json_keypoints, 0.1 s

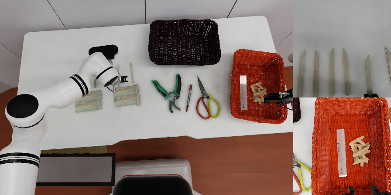R 313 -446 160, 9 -1 -100, -15 -99 0, 35. L 465 118 40, 29 2 -96, 8 -100 0, 8. Camera 146 -5 853, 28 1 -96, -5 -100 -2
{"right": {"points": [302.7, -445.0, 279.3, 317.5, -419.4, 159.8, 309.4, -473.4, 159.7]}, "left": {"points": [431.1, 115.4, 154.9, 466.5, 103.9, 40.0, 464.2, 132.1, 40.0]}}

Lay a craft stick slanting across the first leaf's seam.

{"right": {"points": [302.8, -445.0, 279.0, 317.6, -419.7, 159.6, 309.6, -473.1, 159.5]}, "left": {"points": [399.7, 117.8, 157.7, 432.9, 101.7, 42.8, 435.1, 127.9, 42.8]}}
